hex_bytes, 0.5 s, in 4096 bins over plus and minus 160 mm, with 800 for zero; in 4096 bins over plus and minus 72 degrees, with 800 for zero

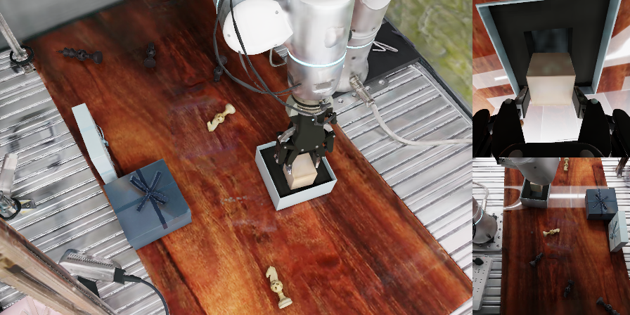R 168 894 441, 6 97 -24, 96 1 26, 56. Camera 1007, 2 89 46, 100 -2 0

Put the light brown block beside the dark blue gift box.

8B94D944A7F07E697B858
